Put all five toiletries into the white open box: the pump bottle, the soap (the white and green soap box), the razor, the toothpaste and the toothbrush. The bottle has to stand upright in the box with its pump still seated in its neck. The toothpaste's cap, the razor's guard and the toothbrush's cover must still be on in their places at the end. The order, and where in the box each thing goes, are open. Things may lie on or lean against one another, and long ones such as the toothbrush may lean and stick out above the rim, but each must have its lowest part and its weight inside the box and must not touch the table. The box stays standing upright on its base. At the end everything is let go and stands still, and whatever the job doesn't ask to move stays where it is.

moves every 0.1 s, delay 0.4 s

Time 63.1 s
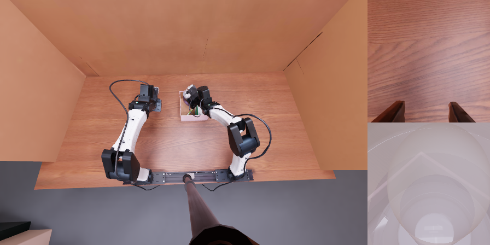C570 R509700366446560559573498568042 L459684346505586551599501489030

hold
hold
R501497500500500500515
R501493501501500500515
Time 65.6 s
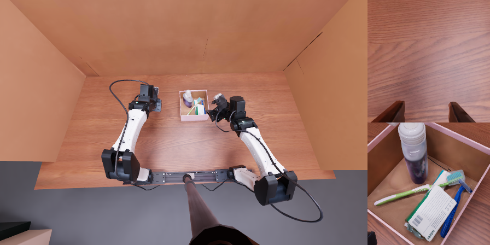C570 R542675336453562562580500560075 L459684346505586551599501489030

hold
hold
hold
hold
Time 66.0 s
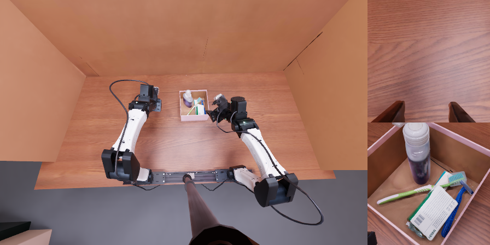C570 R542674335451561562578499562075 L459684346505586551599501489030

hold
hold
hold
hold
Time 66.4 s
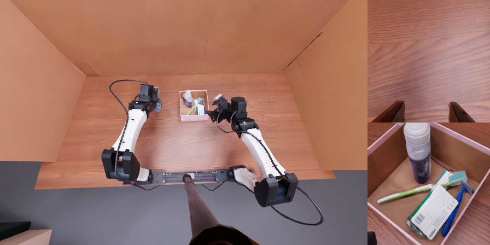C570 R542674335451562562578499562075 L459684346505586551599501489030

hold
hold
hold
hold
